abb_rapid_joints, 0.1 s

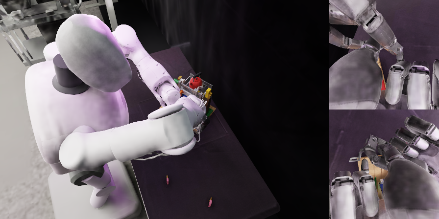R joints 132 -19 -61 98 -32 7 -25, 431 -121 132, -36 -1 -93, -92 20 35, 33, tips -52 -73 197, -49 -116 197, -27 -77 96, -7 -80 91, 11 -88 81. L joints 93 -16 -23 84 67 -43 -20, 416 -123 108, 19 -93 -32, -46 21 -86, 29, tips -49 76 193, -48 115 194, -27 77 97, -6 80 92, 12 87 83. Camera 120 -559 1063, 22 52 -83, 92 -40 -1
T_ROB_R: MoveAbsJ [131.6,-18.9,-61.2,98.4,-31.9,7.1,-25.4], vmax, fine, tool0;
T_ROB_R: g_MoveTo 33.5;
T_ROB_R: Set_thumb [-52.0,-72.7,196.6];
T_ROB_R: Set_index [-49.3,-116.3,197.1];
T_ROB_R: Set_middle [-27.1,-77.3,96.4];
T_ROB_R: Set_ring [-6.6,-79.8,91.0];
T_ROB_R: Set_little [11.0,-87.9,81.0];
T_ROB_L: MoveAbsJ [93.1,-15.5,-22.5,84.5,66.8,-43.3,-19.8], vmax, fine, tool0;
T_ROB_L: g_MoveTo 28.7;
T_ROB_L: Set_thumb [-48.7,76.4,193.2];
T_ROB_L: Set_index [-48.4,115.2,194.4];
T_ROB_L: Set_middle [-27.2,77.1,97.2];
T_ROB_L: Set_ring [-6.5,80.4,92.4];
T_ROB_L: Set_little [12.0,87.3,83.3];

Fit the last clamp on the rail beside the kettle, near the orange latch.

T_ROB_R: MoveAbsJ [131.9,-17.1,-63.2,98.5,-30.5,5.6,-23.9], vmax, fine, tool0;
T_ROB_R: g_MoveTo 32.8;
T_ROB_R: Set_index [-49.3,-116.4,197.1];
T_ROB_R: Set_middle [-27.0,-77.2,96.6];
T_ROB_R: Set_ring [-6.6,-79.9,90.9];
T_ROB_R: Set_little [11.0,-88.0,80.9];
T_ROB_L: g_MoveTo 16.0;
T_ROB_L: Set_thumb [-48.8,76.1,193.3];
T_ROB_L: Set_little [12.0,87.4,83.1];
